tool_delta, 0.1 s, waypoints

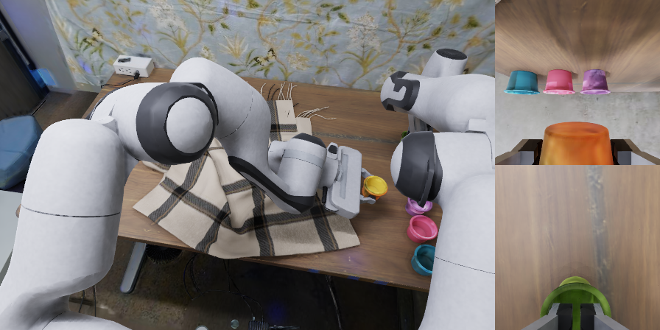R 510 733 671, 5 100 -4, 25 2 97, 6. L 322 698 450, 95 22 -24, 24 0 97, 51. Camera 807, 0 80 60, 100 0 0

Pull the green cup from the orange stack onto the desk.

R500507517497506500530 L500500500500501500496
